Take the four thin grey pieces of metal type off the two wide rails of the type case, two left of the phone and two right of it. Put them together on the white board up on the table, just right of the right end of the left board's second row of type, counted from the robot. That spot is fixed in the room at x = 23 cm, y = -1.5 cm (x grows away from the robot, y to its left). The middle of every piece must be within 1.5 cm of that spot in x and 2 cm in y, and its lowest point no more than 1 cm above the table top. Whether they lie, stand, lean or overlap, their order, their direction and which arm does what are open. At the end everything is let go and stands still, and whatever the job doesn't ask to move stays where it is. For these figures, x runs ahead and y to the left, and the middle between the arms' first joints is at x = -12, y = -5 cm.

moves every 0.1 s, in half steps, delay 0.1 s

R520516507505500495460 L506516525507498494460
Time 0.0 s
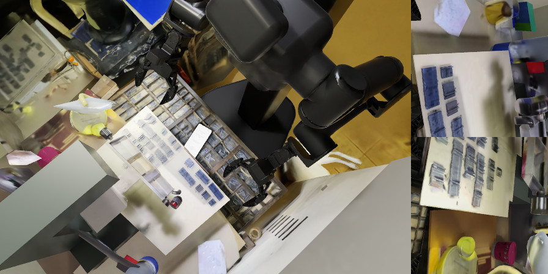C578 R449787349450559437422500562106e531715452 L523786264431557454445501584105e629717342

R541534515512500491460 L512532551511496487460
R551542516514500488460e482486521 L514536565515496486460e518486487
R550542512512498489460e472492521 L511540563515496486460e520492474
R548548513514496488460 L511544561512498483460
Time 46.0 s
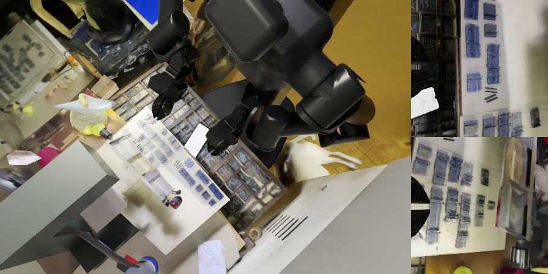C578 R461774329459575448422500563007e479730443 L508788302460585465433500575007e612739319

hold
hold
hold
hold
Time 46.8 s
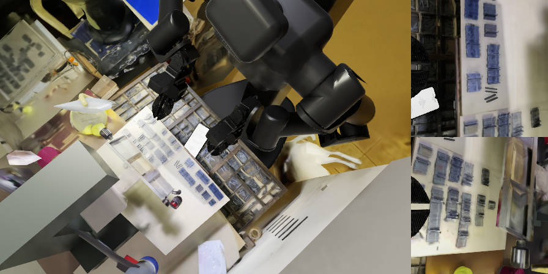C578 R461774329459575448422500563007e479730443 L508788302460585465433500575007e612739319

hold
hold
hold
hold
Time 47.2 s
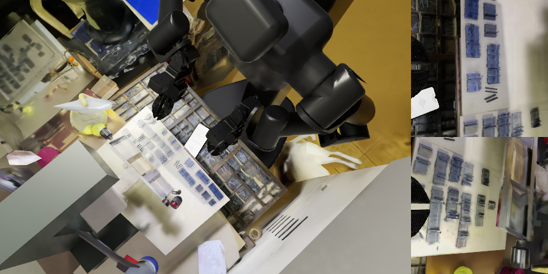C578 R461774329459575448422500563007e479730443 L508788302460585465433500575007e612739319

done
